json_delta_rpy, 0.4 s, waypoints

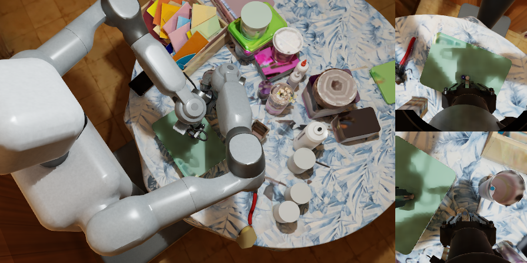R 506 3 23, 0 1 -100, 87 50 1, 22. L 355 -15 69, 0 0 -100, -35 94 0, 12. Camera 150 -333 1393, 16 22 -96, 81 -59 0

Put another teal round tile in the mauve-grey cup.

{"right": {"position": {"x": -0.6, "y": -0.2, "z": 20.7}, "rotation": {"roll": -0.4, "pitch": 0.0, "yaw": 0.4}, "grip": 0.24}, "left": {"position": {"x": 3.5, "y": 2.5, "z": 21.5}, "rotation": {"roll": 0.1, "pitch": 0.1, "yaw": 0.0}, "grip": 0.08}}
